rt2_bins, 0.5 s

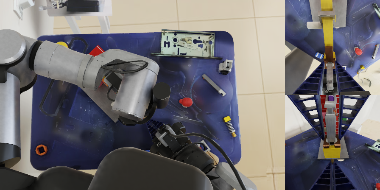R 255 18 124, 44 81 -38, 88 -48 -1, 5. L 266 38 189, -1 -1 -100, 87 -49 0, 26. Camera 138 -1 1166, 18 5 -98, 28 -96 0

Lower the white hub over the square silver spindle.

0 128 128 127 128 128 128 116 128 128 128 128 128 128 154
